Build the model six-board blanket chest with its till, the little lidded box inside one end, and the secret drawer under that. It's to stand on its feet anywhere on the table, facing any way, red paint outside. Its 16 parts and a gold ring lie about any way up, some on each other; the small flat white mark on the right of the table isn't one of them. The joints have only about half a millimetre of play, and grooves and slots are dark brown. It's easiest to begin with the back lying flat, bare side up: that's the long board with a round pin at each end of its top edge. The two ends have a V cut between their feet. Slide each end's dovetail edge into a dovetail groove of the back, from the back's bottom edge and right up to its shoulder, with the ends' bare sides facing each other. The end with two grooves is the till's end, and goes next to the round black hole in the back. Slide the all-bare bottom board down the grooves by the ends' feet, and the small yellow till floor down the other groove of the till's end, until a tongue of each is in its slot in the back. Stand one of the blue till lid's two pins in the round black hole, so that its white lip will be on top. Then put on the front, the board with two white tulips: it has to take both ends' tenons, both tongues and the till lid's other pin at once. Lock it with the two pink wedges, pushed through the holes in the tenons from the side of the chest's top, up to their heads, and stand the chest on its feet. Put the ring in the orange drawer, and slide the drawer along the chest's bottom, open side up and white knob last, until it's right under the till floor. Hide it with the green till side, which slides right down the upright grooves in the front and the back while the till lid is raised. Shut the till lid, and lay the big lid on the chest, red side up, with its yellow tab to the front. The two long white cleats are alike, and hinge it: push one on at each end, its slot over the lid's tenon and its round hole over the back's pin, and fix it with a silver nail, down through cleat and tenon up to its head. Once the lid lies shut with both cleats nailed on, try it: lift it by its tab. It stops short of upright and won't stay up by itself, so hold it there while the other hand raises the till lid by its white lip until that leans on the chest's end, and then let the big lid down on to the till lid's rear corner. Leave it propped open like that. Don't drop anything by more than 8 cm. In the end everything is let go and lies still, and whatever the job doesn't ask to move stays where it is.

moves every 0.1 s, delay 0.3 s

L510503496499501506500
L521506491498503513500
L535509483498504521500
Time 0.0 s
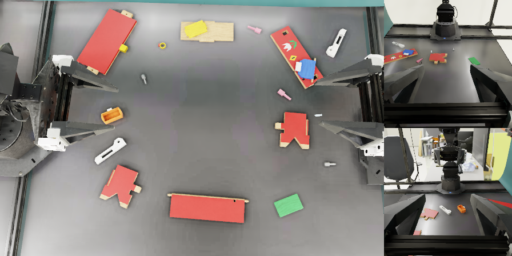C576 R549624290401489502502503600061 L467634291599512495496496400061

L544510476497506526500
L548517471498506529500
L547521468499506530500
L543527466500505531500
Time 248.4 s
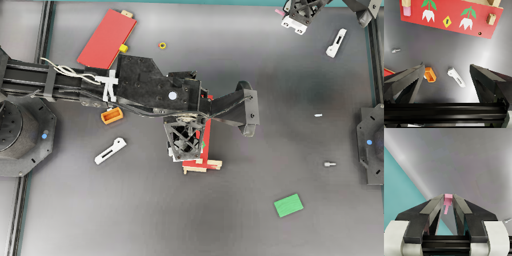C576 R554664352485599507459500409010 L493663292489599508516510402060

R481469469503450495491 L516529521482452508500
R474478474503449495491 L517526523482453509500
R471484476503449495491 L517524524482454510500
R470487476502448495491 L516522522484460510500
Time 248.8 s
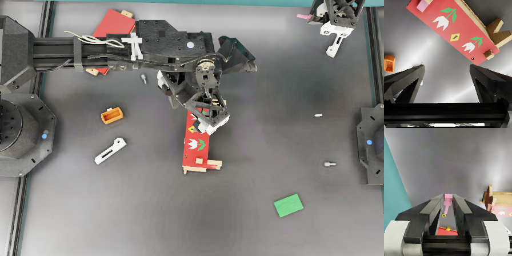C576 R558647339488599504498504400009 L497670298486597480571496429060

R471487475502448495491 L514521519486466509500
R472487473502448496491 L510520508491479505500
R473487472502448496491 L506520498494490503500
R474488470501448496491 L503517494497497502500
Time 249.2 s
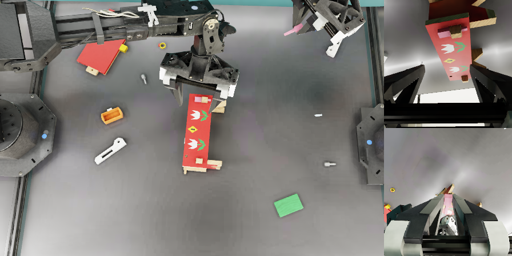C576 R549641331492600500561505421009 L502677306492590457597497478060

R475488468501448496491 L500513494498499502500
R476489466501448496491 L500510496
R478489465501448497491 L500509495498500502500
R479489464500449497491 L500509495498500502500
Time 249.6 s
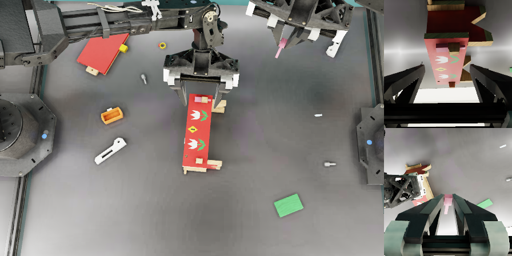C576 R540637321498600498597502476009 L504680308497588452600498491060

R481488464500449497491 L500508496
R483489462499448497491 L500507496
R484490460499448497491 L500504497
R486491459498449496491 L500503498
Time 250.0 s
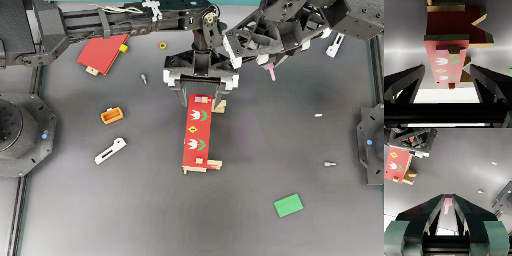C576 R532634309504600498591498541009 L504681308497587451600499491060

R487491458498449496491
R486495456497448497491
R484500455497448497491
R471518460498457497491
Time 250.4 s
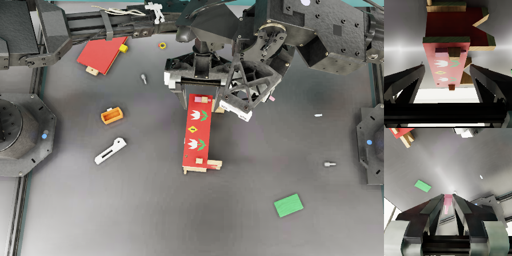C576 R527631296510600500545496589009 L504682307496587450600500491060

R460534464498465497491
R454549476499480499491
R453556485499492501491
R455560492
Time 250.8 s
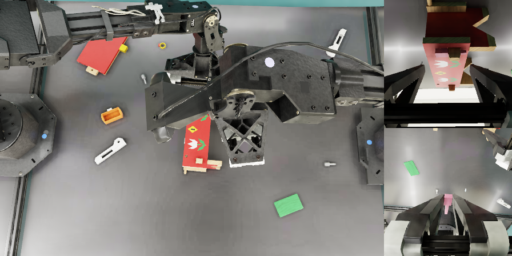C576 R518635282515599503486499599009 L504683307496587450600500491060

R457561494
R465554495
R472547495
R478536496
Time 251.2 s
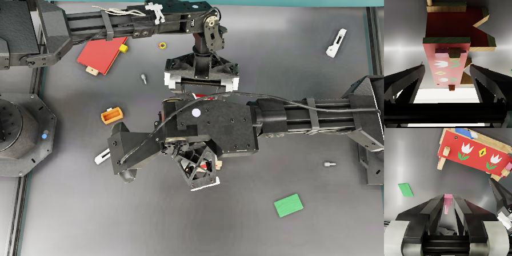C576 R504655278516599504475500597009 L503683307496587450600500491060

R482530497
R489521497
R494515498
R498506498
